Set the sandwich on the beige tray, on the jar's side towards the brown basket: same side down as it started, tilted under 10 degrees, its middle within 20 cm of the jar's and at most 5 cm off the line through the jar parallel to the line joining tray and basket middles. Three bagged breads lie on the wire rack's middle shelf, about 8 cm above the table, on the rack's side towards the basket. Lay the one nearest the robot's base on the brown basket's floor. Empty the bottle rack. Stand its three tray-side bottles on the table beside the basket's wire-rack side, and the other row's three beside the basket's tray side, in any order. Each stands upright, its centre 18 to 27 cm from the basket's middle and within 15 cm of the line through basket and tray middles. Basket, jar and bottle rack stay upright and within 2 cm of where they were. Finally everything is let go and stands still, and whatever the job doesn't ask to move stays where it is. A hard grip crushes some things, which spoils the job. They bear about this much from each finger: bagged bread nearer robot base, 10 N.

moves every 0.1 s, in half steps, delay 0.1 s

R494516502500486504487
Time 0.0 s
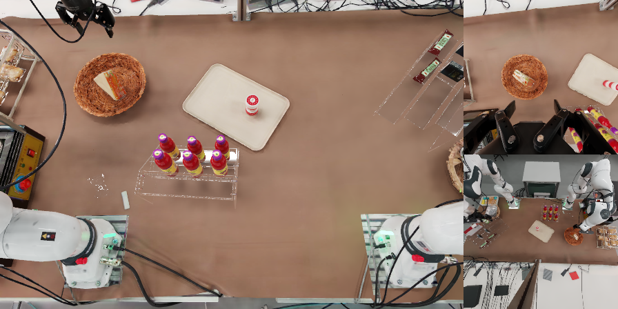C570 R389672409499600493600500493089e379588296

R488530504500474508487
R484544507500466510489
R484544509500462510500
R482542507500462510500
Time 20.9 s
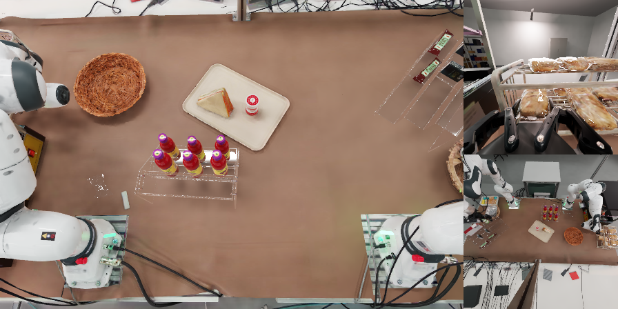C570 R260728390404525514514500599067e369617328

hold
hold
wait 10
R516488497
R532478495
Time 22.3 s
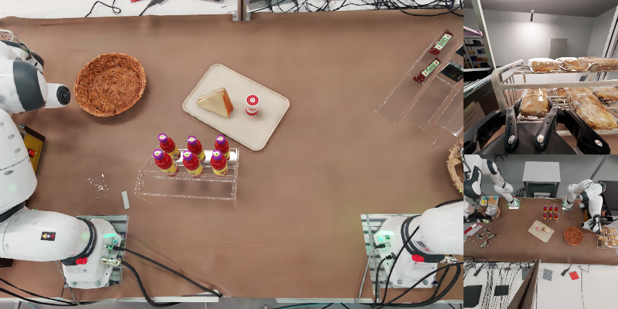C570 R260728390404524514514500599063e371616327

R558478490
R566488488
R544498490e506482488
R534498493e500486488
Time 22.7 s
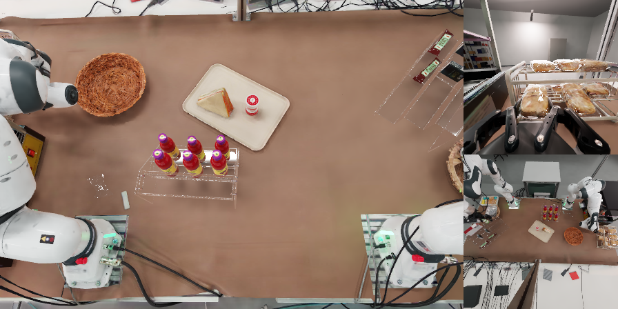C570 R272725389404524514515500599063e374612324

R530496493
R538496493
R534496495
R524498495
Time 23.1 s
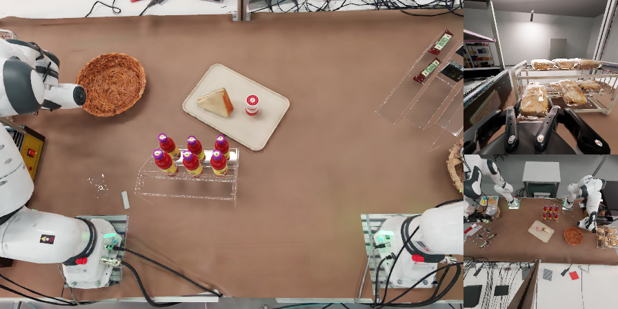C570 R279725388404524514515500599063e375609322

R516498495
R516496497
R518496497e494492492
R516496497e492492494
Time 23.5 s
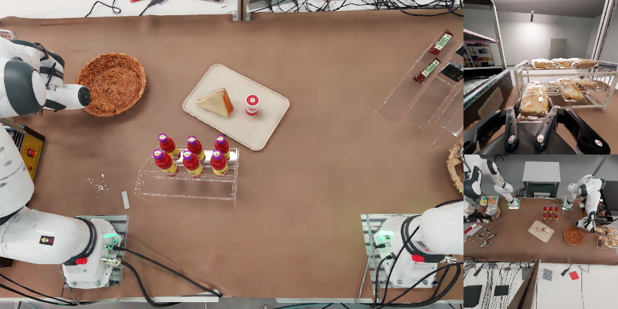C570 R282725387404524514515500599063e376608321

R514496497
R510496498
R508498498
R504498498
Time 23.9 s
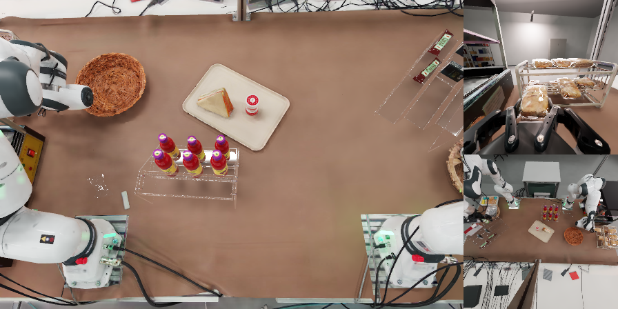C570 R284725387404524514514500599063e376607320

hold
hold
R530498509500500498500
R559500520500502496500
R577498527498504494500
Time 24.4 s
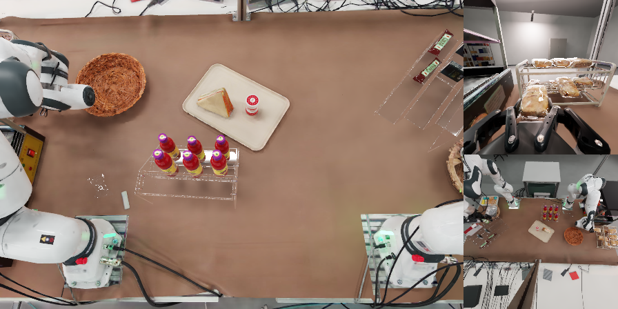C570 R290725389405526515515500599063e377607320

R569500521498504494500
R561502518498502494500
R563500520498502494500
R569500525498502494500
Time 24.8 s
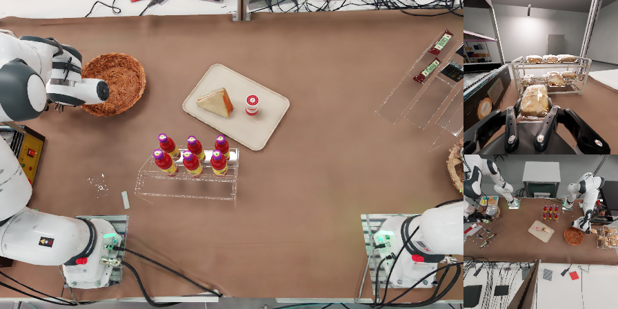C570 R304725393406531517518500598063e381605318

R569500525498502494500
R563500522498502496500
R565502522498502496500
R567502523498502494500
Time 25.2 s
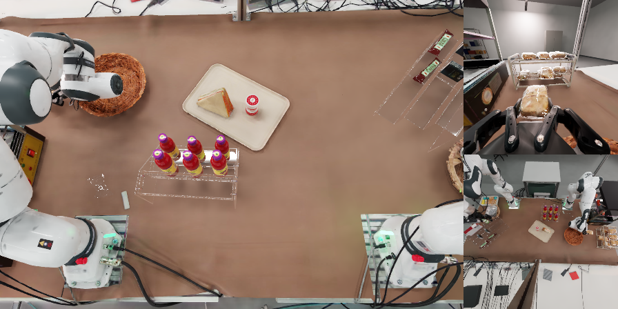C570 R318725398408534518520500598063e385604317

R567500525498502494500
R565498522498502494500
R567500523498502494500
R567502525498502494500
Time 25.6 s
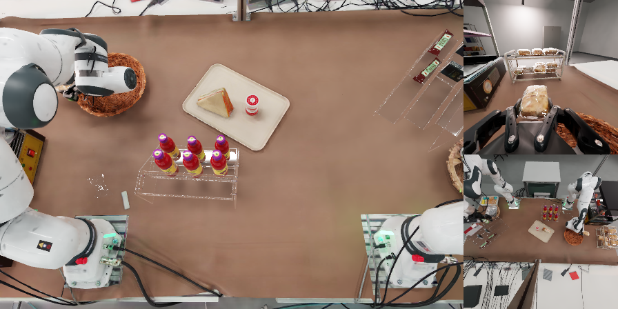C570 R333726403410539520521500598063e388605316

R565504524498502496500
R565508524498504496500
R567508525498504496500
R565516524498502496500
